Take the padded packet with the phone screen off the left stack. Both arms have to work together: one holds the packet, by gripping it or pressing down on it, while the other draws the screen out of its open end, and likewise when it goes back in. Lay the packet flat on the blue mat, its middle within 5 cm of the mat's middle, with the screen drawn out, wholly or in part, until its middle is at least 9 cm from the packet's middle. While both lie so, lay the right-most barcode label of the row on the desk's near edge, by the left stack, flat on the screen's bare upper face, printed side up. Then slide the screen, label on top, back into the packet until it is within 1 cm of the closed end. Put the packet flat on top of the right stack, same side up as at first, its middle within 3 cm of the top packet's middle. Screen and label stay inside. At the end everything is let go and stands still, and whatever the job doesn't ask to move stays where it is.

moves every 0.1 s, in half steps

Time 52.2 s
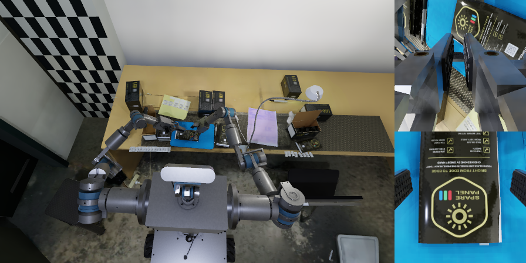C562 R493826414450586505512501599091e567760339 L483804411569571515431571485010e374765342

R490518501
R496510499
hold
R500500500500500500486
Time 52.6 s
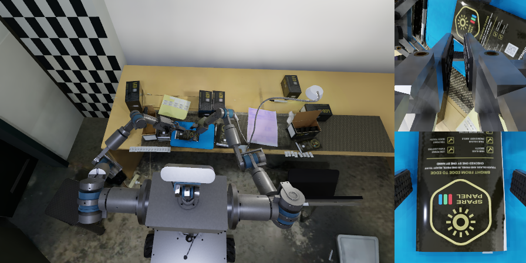C562 R492828414450586505512501599090e567759339 L483804411569571515431571485010e374765342

R500500500500500500486
R500500500500500500490
R500500500499500498494
R500500500500500500494
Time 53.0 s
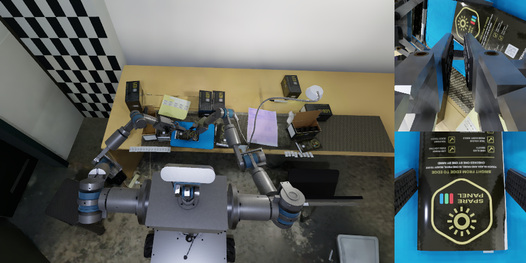C562 R492828414450587505512501599084e567759339 L483804411569571515431571485010e374765342

R501500502500500500494
R498482501500500500504
R500466500
R500464500
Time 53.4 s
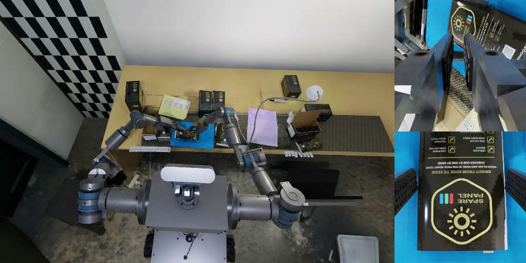C562 R491824414450587505511501599084e567759340 L483804411569571515431571485010e374765342

R500464500
R501462502
R501462502
R500478500
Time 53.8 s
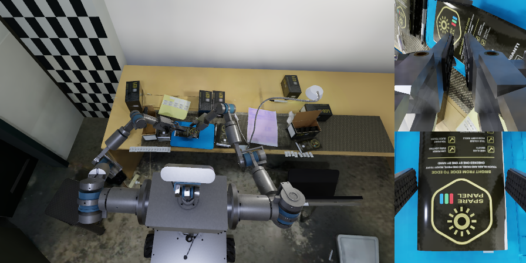C562 R492817414450587505512501599084e567757341 L483804411569571515431571485010e374765342

R500496500
hold
hold
R503500501499502498500e497500499
R507502502501510496500e496508493
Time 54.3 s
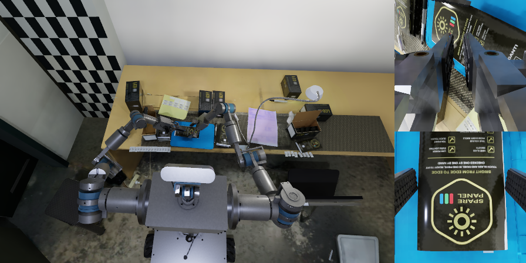C562 R492816415451587506514500599084e566757340 L483804411569571515431571485010e374765342

R516502503500518494500e494522481
R528504504500526494500e490528474
R540502508500538494500e487536464
R555502510500548492500e485538459
